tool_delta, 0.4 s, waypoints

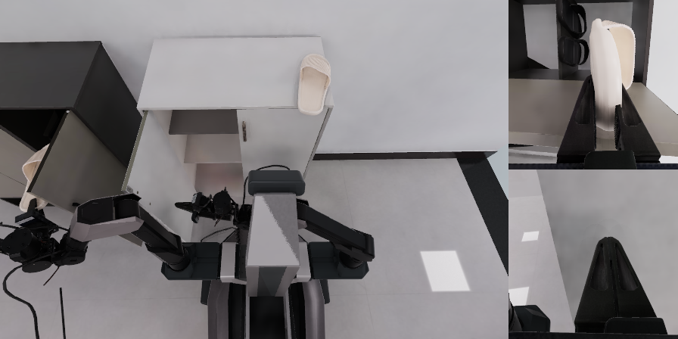R -269 864 305, -99 0 16, 16 1 99, 0. L -629 698 250, -46 12 88, -3 -99 12, 11. Camera 1080, 0 89 46, 100 0 0

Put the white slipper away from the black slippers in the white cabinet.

R508517477500500499500 L500496499500500497489
